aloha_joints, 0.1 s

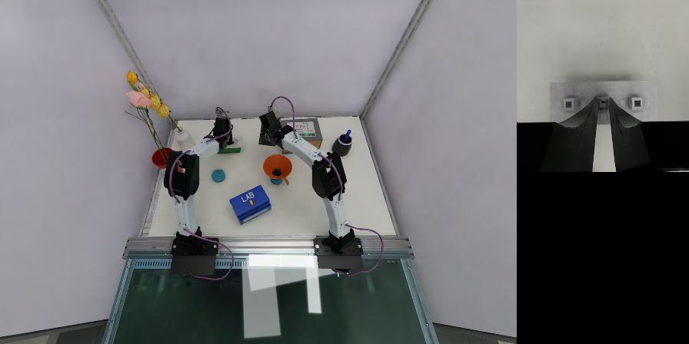R joints 34 125 110 -31 10 34, 482 3 132, 66 23 -71, -3 96 28, 27. L joints -16 118 83 -4 -15 -10, 532 197 95, 79 5 -61, 5 -100 -2, 16. Camera -170 0 962, 50 3 -87, 0 -100 -3
[-0.277, 2.052, 1.448, -0.078, -0.265, -0.180, 0.18, 0.587, 2.188, 1.915, -0.535, 0.174, 0.599, 0.31]

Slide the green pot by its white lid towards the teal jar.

[-0.345, 2.058, 1.423, -0.112, -0.296, -0.252, 0.00, 0.587, 2.188, 1.915, -0.535, 0.174, 0.599, 0.32]
